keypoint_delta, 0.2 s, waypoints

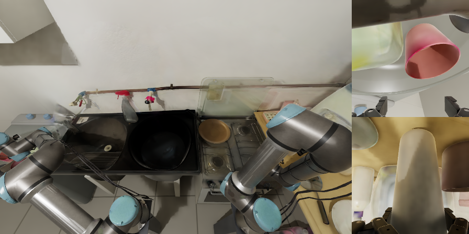R 724 759 456, 90 27 33, -35 1 94, 77. L -1188 837 519, -69 65 30, -53 -17 -83, 88. Camera 970, -2 75 66, 100 2 0

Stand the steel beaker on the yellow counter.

R500512500486499537514498463 L500500500500500500500500500
